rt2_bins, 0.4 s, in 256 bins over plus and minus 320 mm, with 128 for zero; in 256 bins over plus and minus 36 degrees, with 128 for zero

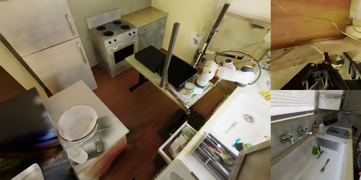R 43 651 31, 6 46 -89, -2 89 46, 30. Camera 283 -1214 1348, -49 39 -78, 63 78 0

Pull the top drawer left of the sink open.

0 128 128 128 128 128 128 255
